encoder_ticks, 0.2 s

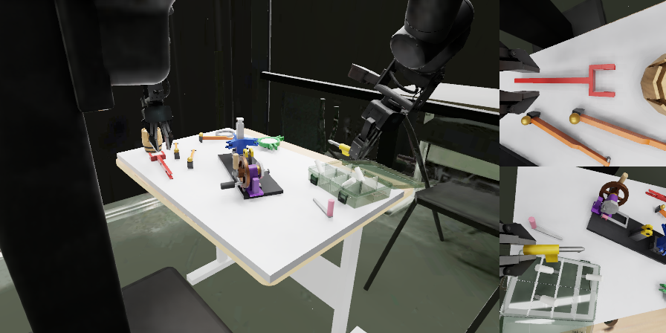R joints 95 -118 -58 -87 -34 7 54, 365 -318 138, -22 37 -90, 97 2 -23, 14. L joints 95 130 27 -138 -141 -42 -13, 103 191 73, -5 -26 -96, 98 -21 0, 27. Camera -279 -695 402, 59 71 -40, 77 -64 0
3127,706,1393,1055,1659,2130,2666,14,3129,3530,2357,477,444,1575,1903,27

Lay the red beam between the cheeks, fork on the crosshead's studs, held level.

3127,706,1392,1055,1659,2130,2666,0,3152,3538,2370,490,453,1572,1891,28
